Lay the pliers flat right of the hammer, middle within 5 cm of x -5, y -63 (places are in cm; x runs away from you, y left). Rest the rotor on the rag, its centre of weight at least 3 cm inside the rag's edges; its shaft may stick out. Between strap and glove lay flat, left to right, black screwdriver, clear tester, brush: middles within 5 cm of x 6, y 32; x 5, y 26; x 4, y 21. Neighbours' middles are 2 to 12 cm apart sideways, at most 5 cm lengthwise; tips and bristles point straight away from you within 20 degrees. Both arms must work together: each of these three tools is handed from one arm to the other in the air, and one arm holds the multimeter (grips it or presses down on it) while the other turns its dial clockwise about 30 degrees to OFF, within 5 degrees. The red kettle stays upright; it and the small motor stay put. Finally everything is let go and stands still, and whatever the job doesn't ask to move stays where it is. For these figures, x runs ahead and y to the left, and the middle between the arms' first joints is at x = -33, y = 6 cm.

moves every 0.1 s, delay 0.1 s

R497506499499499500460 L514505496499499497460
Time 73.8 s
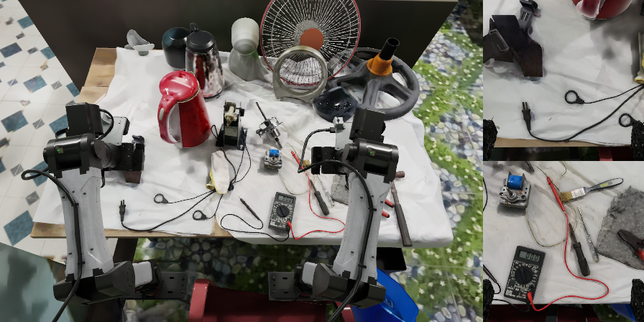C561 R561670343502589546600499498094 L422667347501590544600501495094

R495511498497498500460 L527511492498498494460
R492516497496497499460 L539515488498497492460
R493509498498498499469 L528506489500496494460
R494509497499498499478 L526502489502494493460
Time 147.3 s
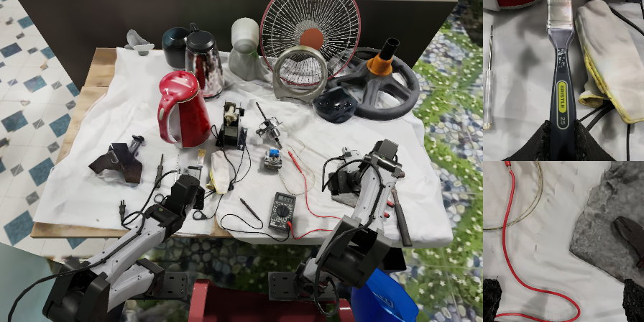C561 R585713344492595531599503516084 L461721350509572568599501486017

R541503506512477501500 L480517516498487502490
R544497507514477500500 L486518519502491500490
R544496506514477500500 L493520521503494500490
R542498503513477501500 L495524520504496500490
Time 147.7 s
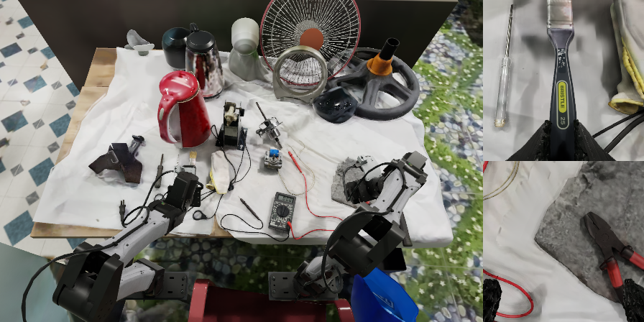C561 R597715343486593535595502532084 L456727353502575566600502494017

R540500500512478501500 L497523515503498500490
R539501498511478502500 L498518512504499500490
R538501497511479502500 L499512511504500500490
R527500499509484503500 L501508508503501500490
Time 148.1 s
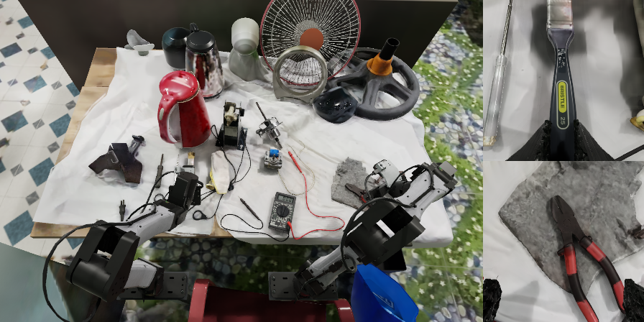C561 R612716341481590539587497550084 L454735357500575566600502498017

R520501498508486504500 L501506505
R516500499507488504500 L501506502
R518500499507490504500 L501508501
R517502498506492505500 L500509499
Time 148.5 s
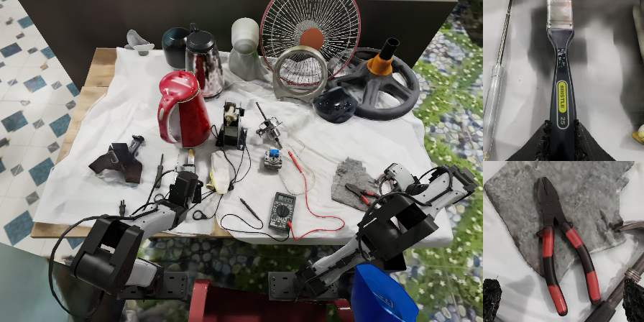C561 R620716340477589539579494561084 L455735359500573568600501498017

R513502498506494506500 L500509498
R510502499505495506500 L500508498
R508502499505496506500 L500508498
R508502500505497505500 L500508498
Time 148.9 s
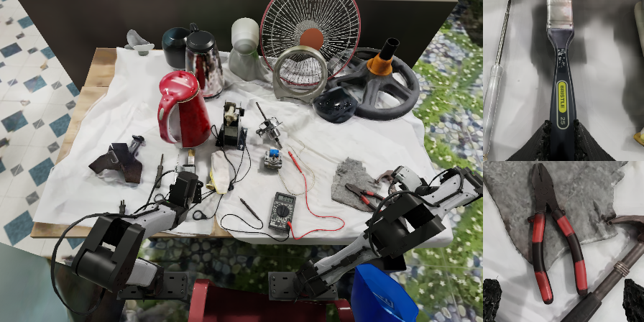C561 R625716339474588540574492567084 L455736359500573569600501498017

R508503500505498505500 L500508498
R509503499505498506500 L500509497
R508503500504499506500 L500508497
R505503500504500506500 L500506497
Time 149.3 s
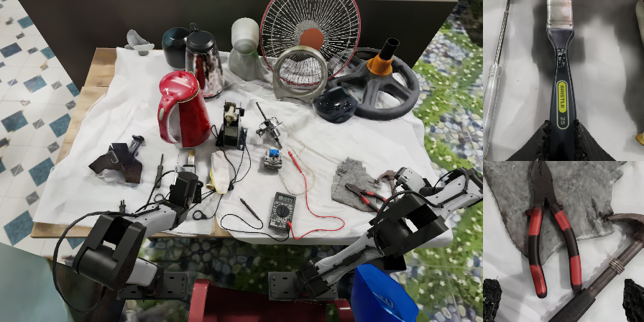C561 R627716338472587540571491570084 L454737359500573568600501498017

R501502501503501506500 L501503499
R500502501503501506500
R501502502503502506500
R502502502504502505500
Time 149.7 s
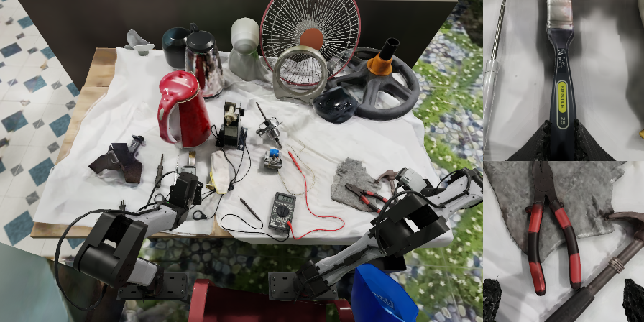C561 R628716338471587540570491570084 L455738359501573568600502497017

R502502501503502504500
R501501501502501503500
hold
hold
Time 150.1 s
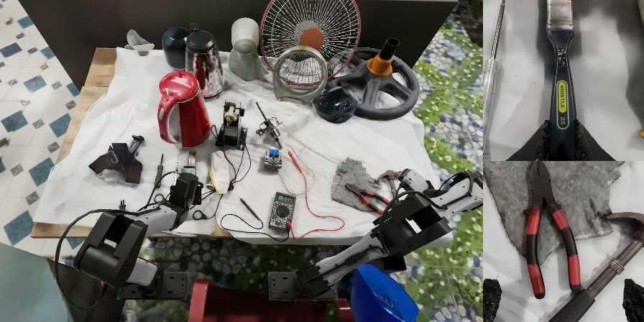C561 R628717338469585542572492569084 L455738359501574568600502497017

hold
hold
hold
hold
R497510501496497497500 L500500500500500500524
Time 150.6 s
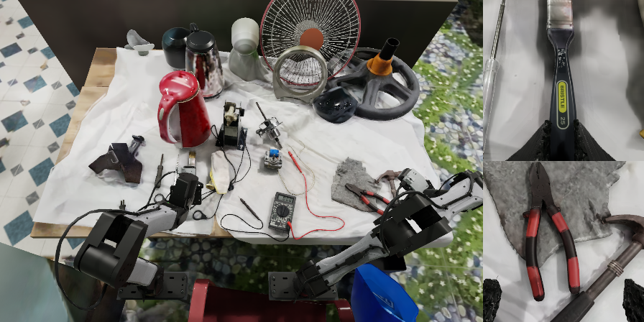C561 R628717338468584543572492569084 L455738359501574568600502497017

R493519503492494495500 L500500500500500500524
R491526503489492493500 L500486496500500500520
R490532503487491491500 L500471492
R494529501488492491500 L499464490
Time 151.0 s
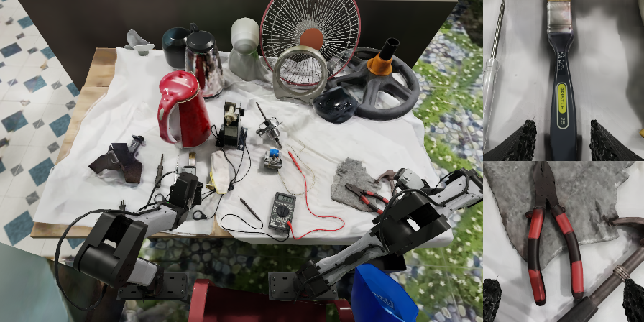C561 R626720339467586538569494572084 L454737358501574568600502497040

R497529500488493489500 L496456491497499500500
R499530499488493488500 L495455492493499500500
R498529499488494489500 L494461491491499501500
R498530501491495491500 L489462488487499500500
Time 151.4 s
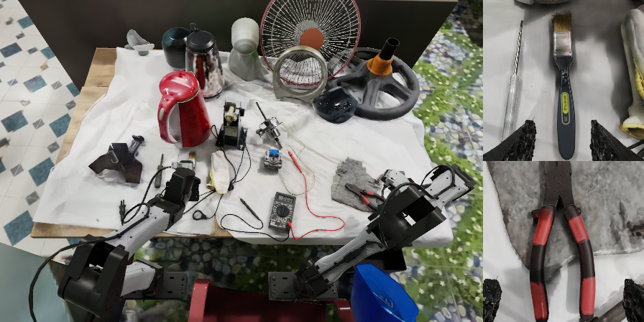C561 R623727341469591527562498578084 L454724358501573568600502497040

R500530502493498492500 L484466486484499501500
R500531500494499493500 L483466487484499501500
R501525500495500494500 L489476486488501501500
R502519500496500495500 L492481484488502501500
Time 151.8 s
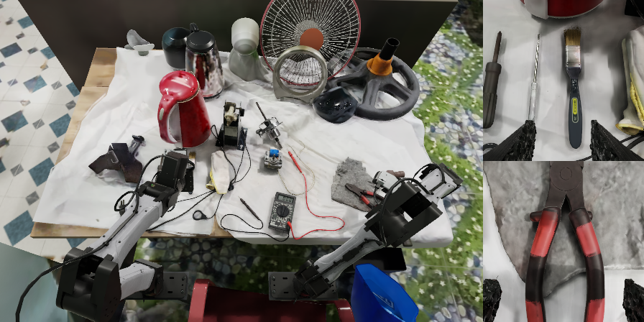C561 R621734342471593523559499581084 L450712358499580560600501499040

R503515500496501495500 L492484484489502501500
R501515498496501496500 L492478489491501500500
R500515497495501497500 L493479491493501500500
R499514497495500497500 L494483491492501500500
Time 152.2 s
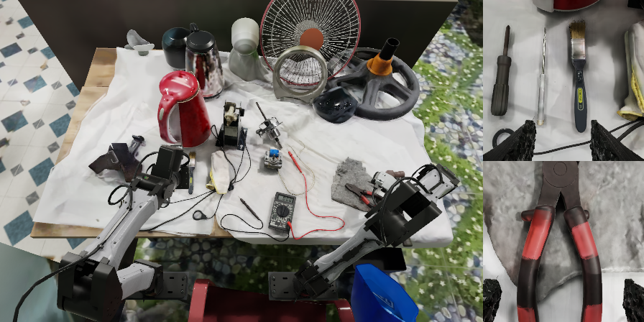C561 R621735342472593523559498580084 L448708357500584555600502498040

R500513498495500497500 L495487491492501500500
R499513498495500497500 L495487492493501501500
R499513497495500497500 L496488492494501501500
R499513497495500497500 L496487492494501500500
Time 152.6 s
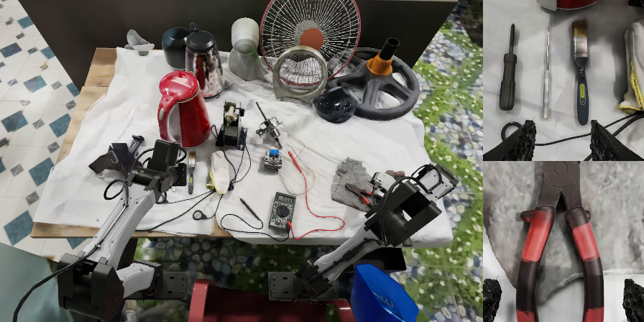C561 R621736342472593523559498581084 L447705356500586551600502498040

R499513497495500497500 L496489493495500500500
R499513497495501497500 L496491494496500500500
R499512497495501497500 L498493494496500500500
R499512496495500497500 L498494495497500500500
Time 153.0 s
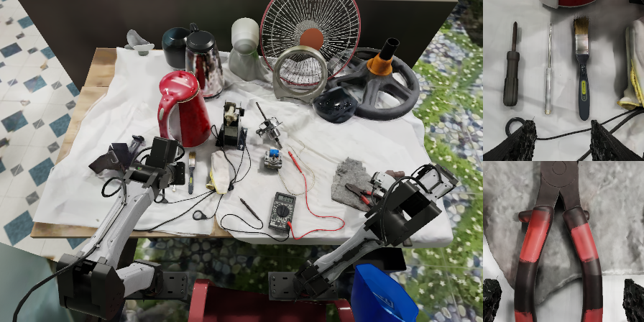C561 R621736343473593523559497581084 L446704356500587549600502498040

R499512496495500497500 L498493496
R499512496495500497500 L498492496
R500509497496500497500 L499493496
R501505499498500498500 L499496497
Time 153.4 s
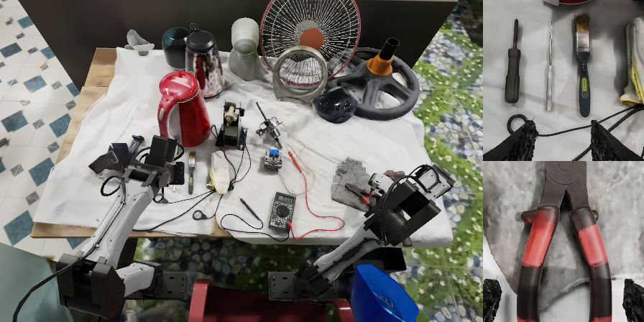C561 R620739342474594520559499581084 L446703355500588547600502498040

R502502499 L499499497
hold
hold
L500498501
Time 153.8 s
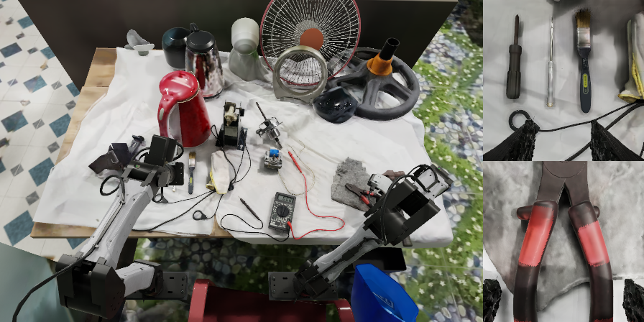C561 R621739342475595519559499581084 L446703354499589546600502498040

L500498501
L500498501
L500498501
L500498501
L501498501
L500498501
R500499500500500500460 L500498501
R500500500500500500460 L501498501
R500499500500500500460 L500498501
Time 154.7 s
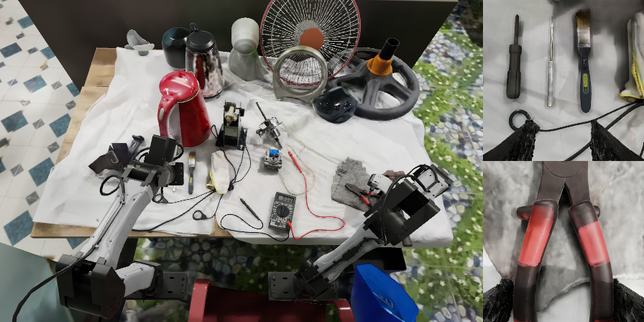C561 R621739342475595519559499581065 L446703354499589546600502498040

R499500499500500500460 L500498501
R499500499500500501460 L500498501
R499499500500500500460
hold
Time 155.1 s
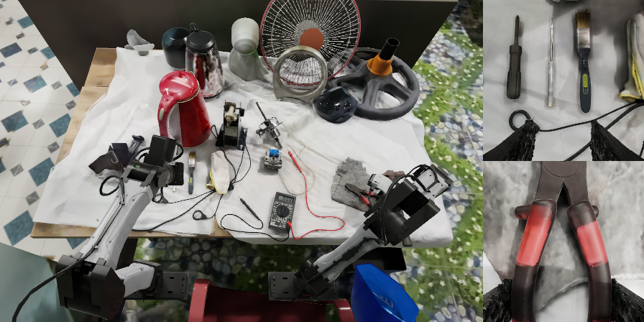C561 R621739342475595519559499581064 L446703354500589546600502498040

hold
R497483499
R495467499
R494451499500502501490
R495435500501503500490
R510437503502511497490
R521445502503518496490
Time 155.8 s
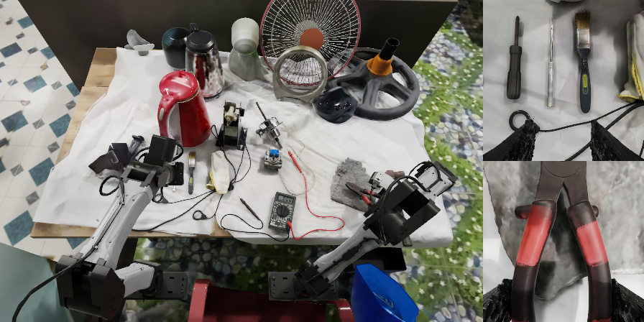C561 R620733341472595517560503580064 L446703354500589546600502498040

R528458499503524497490
R533467497503527498490
R537474496503529498490
R537479500503529498490
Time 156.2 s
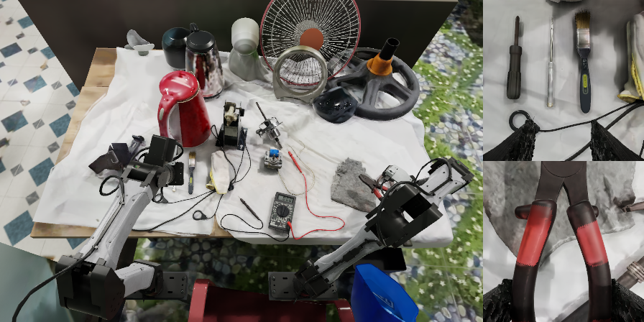C561 R628725340479595522575502566064 L446703354500589546600502498040

R536485502502529499490
R537488503502529499490
R539487503503529499490
R541485502503530497490
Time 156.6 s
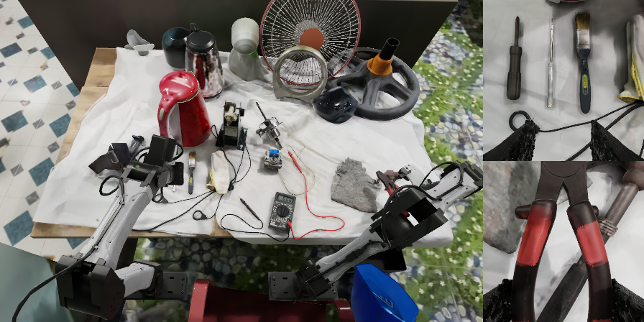C561 R638725338485596525592503540064 L446703354500589547600502498040

R543484502504530496490
R544484502503530496490
R547484503503530495490
R548484502503530494490
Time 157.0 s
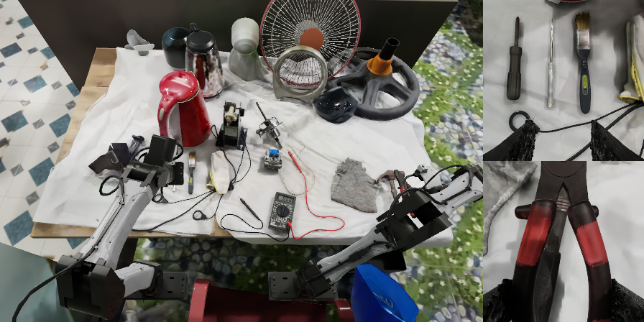C561 R646724337491596527599504517064 L446703354500588547600502498040

R546489500503530495490
R547492499503530495490
R539506500503524495490
R531514501503517494490
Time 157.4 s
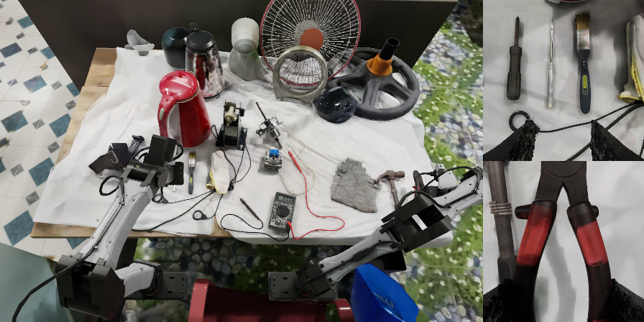C561 R656726336499596527599504489064 L446703354500588547600502498040

R524517502503511493490
R523516504504507492490
R524507506505505491490
R526502507505503490490
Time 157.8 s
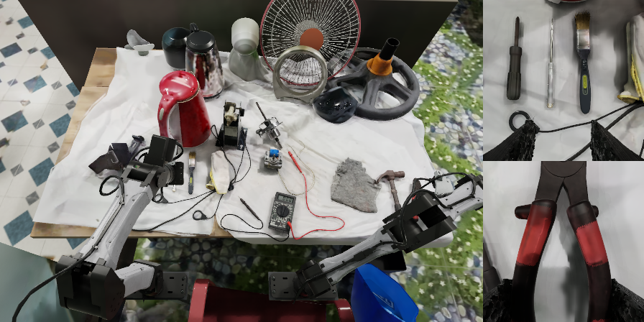C561 R657735335498597525597507479064 L446703354500588547600502498040

R524501507505502490490
R521503505504502491490
R518503504504502493490
R519500504504502492490
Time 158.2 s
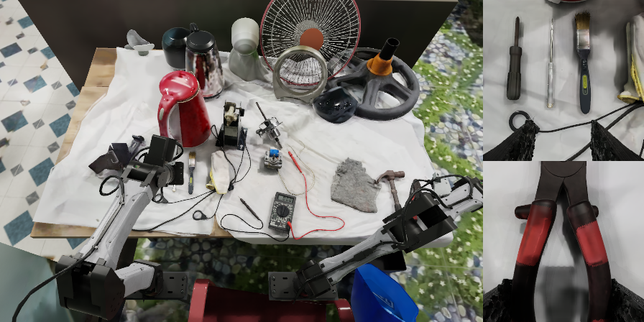C561 R658739335500597526597506478064 L446703354500588547600502498040

R521499505504502492490
R521501505504502492490
R521503505504502492490
R521503505504502492490
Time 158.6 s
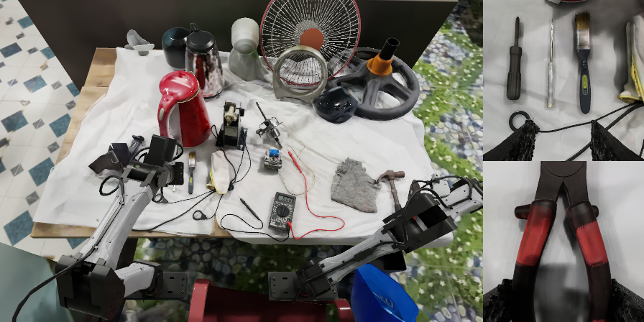C561 R658740335500597526597506478064 L446703354500588547600502498040

R521502505504502492490
R521501505503502491490
R521501505503502491490
R520501505503502491490
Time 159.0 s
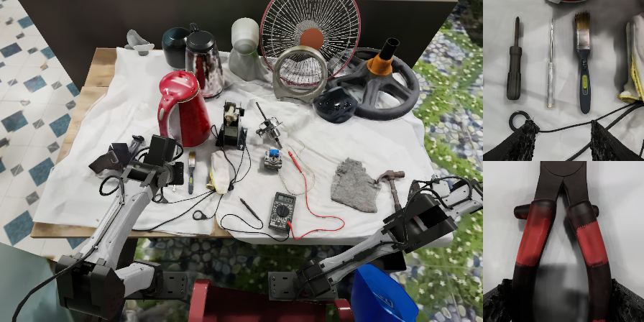C561 R658740335499596527597507478064 L446703354500588547600502498040

R521501505503501491490
R521500505503501491490
R521500506503501491490
R521500506503501491490
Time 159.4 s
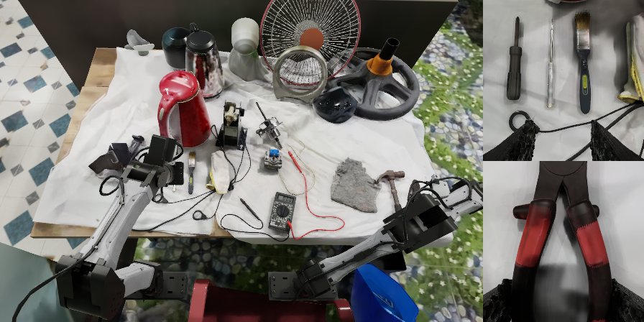C561 R658741335499596527597507478064 L446703354500588547600502498040

R520500505503501491490
R520500505503501491490
R520499506503501491490
R521499506503501492490
R500500500500500500490
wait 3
R501500500500500500514
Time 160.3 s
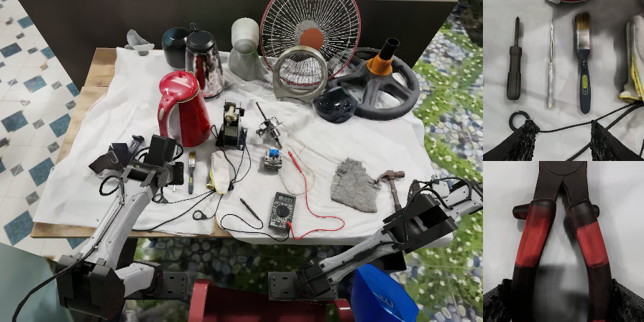C561 R658741335500596527597507478064 L446703354500588547600502498040

R501500500500500500514
R501500500500500500512
hold
hold
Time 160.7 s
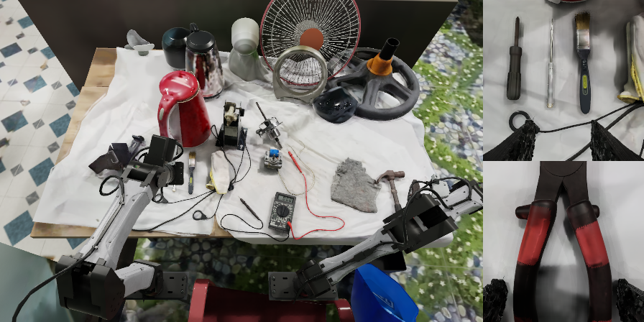C561 R658740335499596527597507478076 L446703354500588547600502498040

hold
R500477499
R497453499500499500500
R487448507502496500500
R473454513503493502500
R456465517503490506500
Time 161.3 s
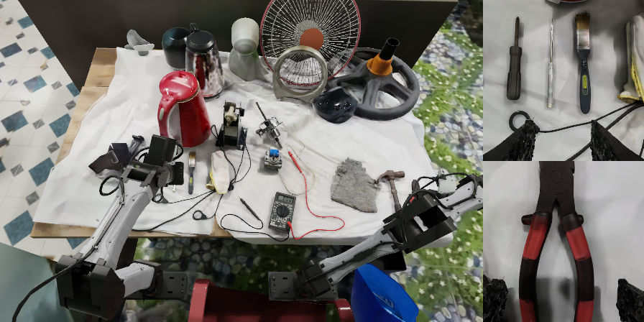C561 R659733336501596528597506478076 L446703354500588547600502498040

R460466517504491504500
R457463524507489503500
R455463527509488503500
R451465529510487504500
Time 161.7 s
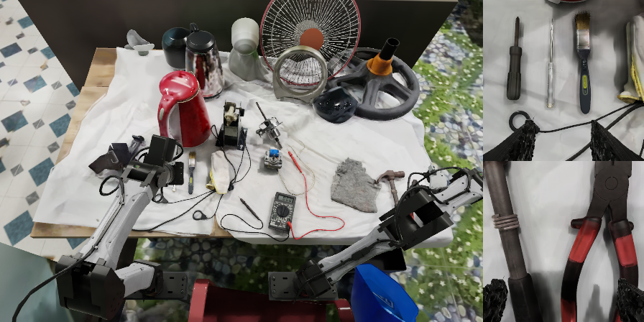C561 R650731339494596527598511484076 L446703354500588547600502498040

R459468525509488503500
R458469526510488503500
R456468527510487503500
R451468529511486503500
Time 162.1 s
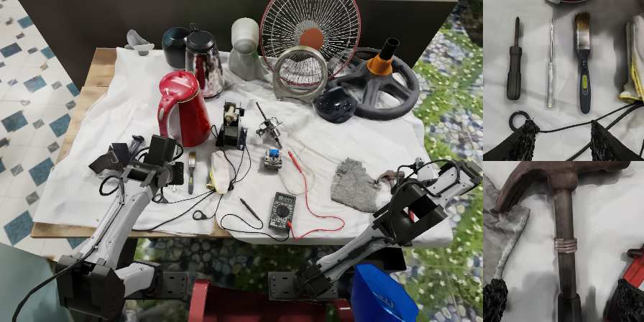C561 R640730346487595529598516493076 L446703354500588547600502498040

R460467527510488502500
R459467527511488502500
R459467527512488503500
R453468528512487504500
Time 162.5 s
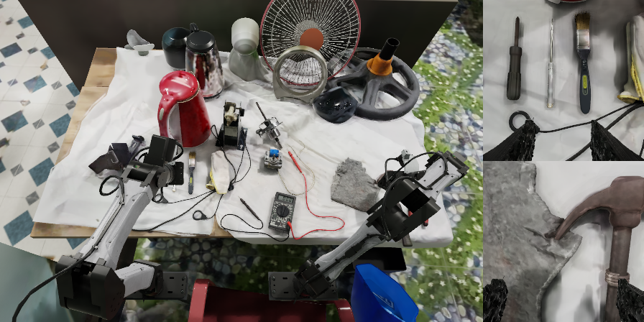C561 R629728353480593531598520503076 L446703354500588547600502498040

R459468525511488502500
R458468526511488503500
R457467526512488503500
R453467528513487504500
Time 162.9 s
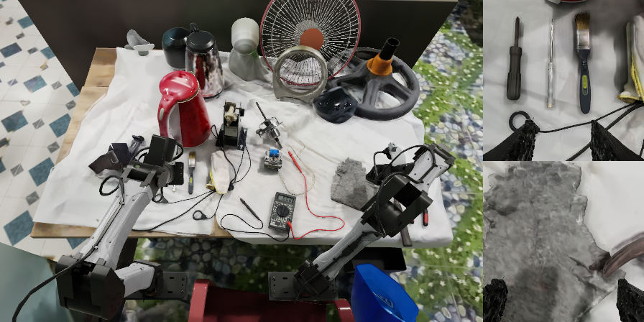C561 R619727360473591533596524513076 L446703354500588547600502498040

R458468524512488503500
R458468525512488503500
R457468525512488504500
R453467527513487505500
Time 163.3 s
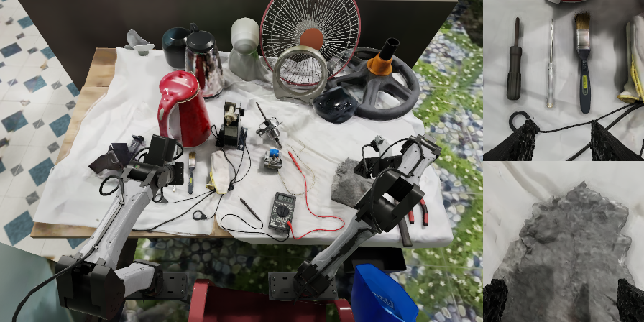C561 R609726367466588533593527523076 L446703354500588547600502498040

R459468524512488504500
R458467524513488504500
R458467525513488505500
R454466528513487505500
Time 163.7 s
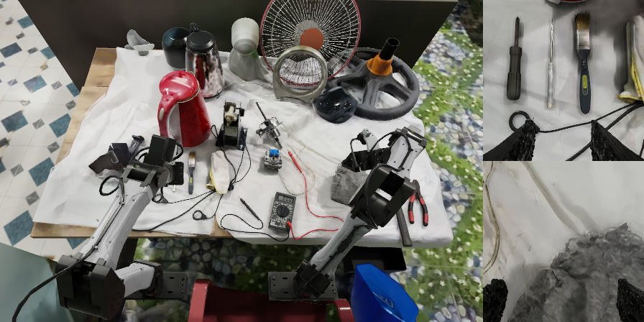C561 R598724373460585533590529533076 L446703354500588547600502498040

R460467525513489504500
R459467526513488505500
R459468527513488506500
R456468530513487506500
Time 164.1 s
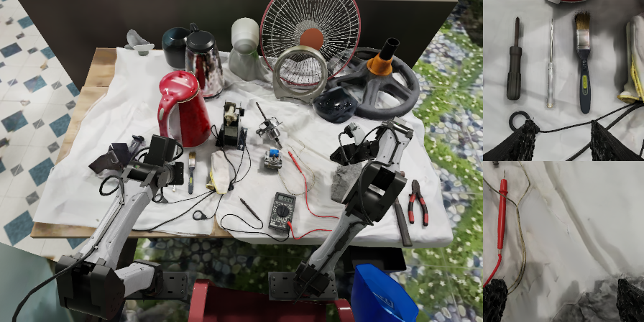C561 R588722380454582533585530543076 L446703354500588547600502498040

R460474525511489506500
R457480523509489508500
R457482522508489509500
R455481526508488509500
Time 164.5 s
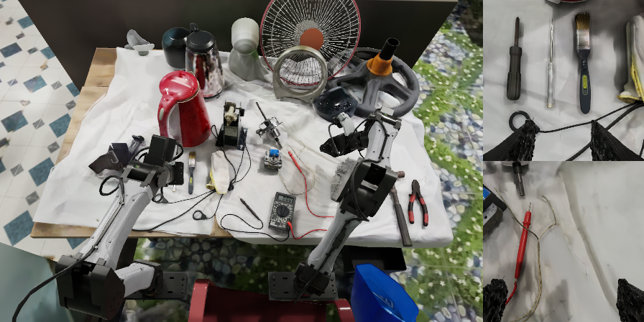C561 R578718388449579535580529553076 L446703354500588547600502498040

R459480522508489508500
R460479517507490508500
R465480512506491508500
R469480512505492508500
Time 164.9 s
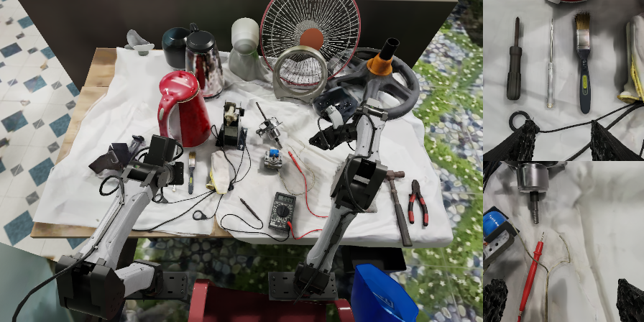C561 R569717395444575534574528561076 L446703354500588547600502498040

R471481511505492507500
R472482507504493507500
R474483505504493507500
R476483504504494507500
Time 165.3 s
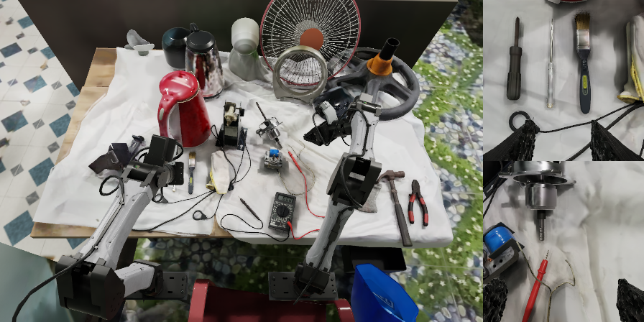C561 R564716399441574533571528565076 L446703354500588547600502498040

R478483505504494506500
R478483504503494506500
R478483504504494506500
R479484502503495506500
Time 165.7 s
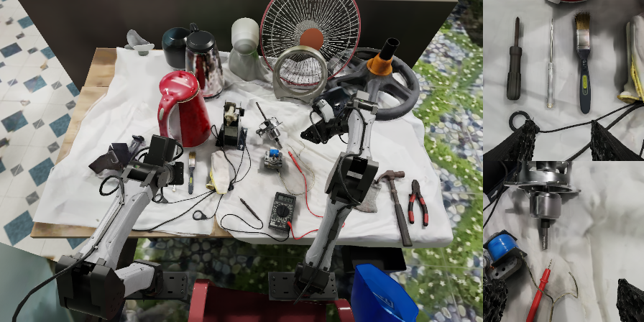C561 R561716401439573532569528567076 L446703354500588547600502498040

R482484500503495506500
R484485500503496506500
R485485500503496505500
R486485499503496505500
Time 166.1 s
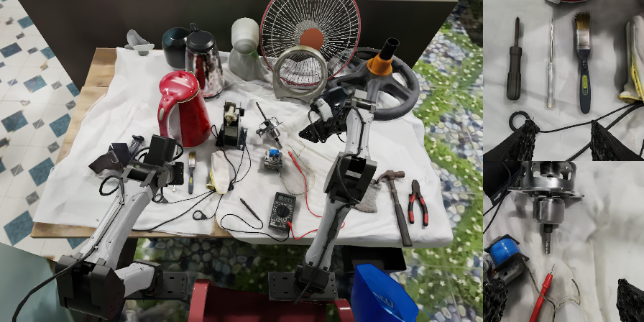C561 R560716401438572532568528568076 L446703354500588547600502498040

R486485499503496505500
R488486499503496504500
R491490499502497503500
R495494499
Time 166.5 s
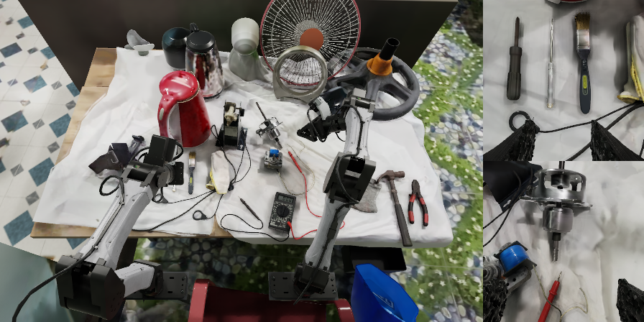C561 R557713402435569532565529570076 L446703354500588547600502498040

R499498499
hold
hold
hold
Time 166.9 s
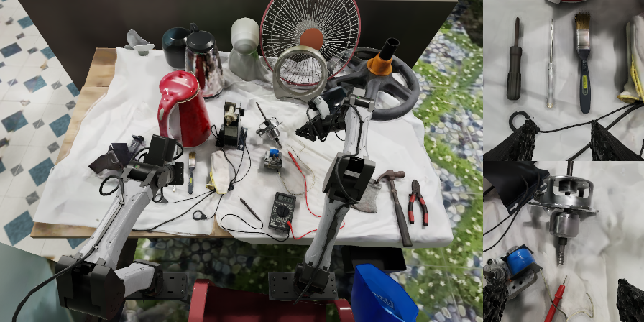C561 R556712401434568531564530571076 L446703354500588547600502498040

hold
R502501501
R502501501
hold
R501502500
R501502499
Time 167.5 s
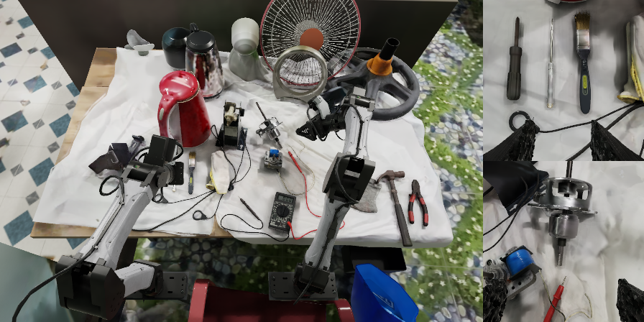C561 R556711402434568531564529571076 L446703354500588547600502498040

R501502499
R491512503497501499492
R481523507495501498492
R473532510494501498500
R468540512493500497500
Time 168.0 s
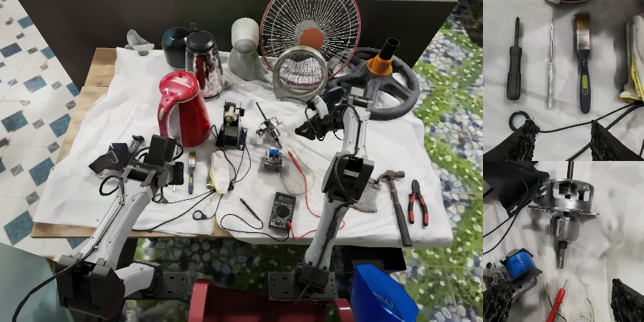C561 R553713402433568530563531571069 L446703354500588547600502498040

R470543514492501496500
R475542515493503495500
R480539514495504495500
R484533513498504495500
